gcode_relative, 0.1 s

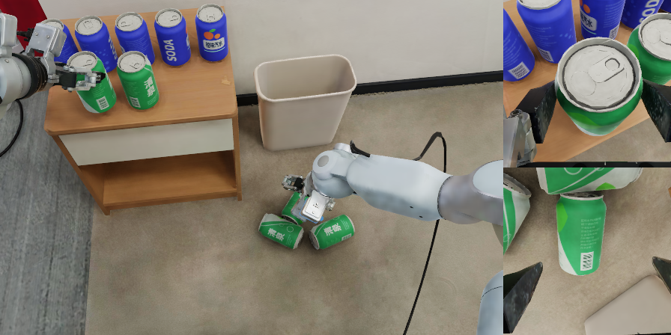R 589 -223 134, 33 7 -94, 55 79 25, 94. L 712 204 561, 64 -35 -69, -46 -89 2, 66. Camera 86 1 1193, 50 -9 -86, -17 -98 0

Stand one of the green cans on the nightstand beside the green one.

T1 G91 G1 X0.7 Y-0.1 Z-2.6 A-0.1 B0.7 C-0.4 S93.2
T2 G91 G1 X3.3 Y-0.2 Z0.1 A0.1 B-0.7 C0.3 S24.9
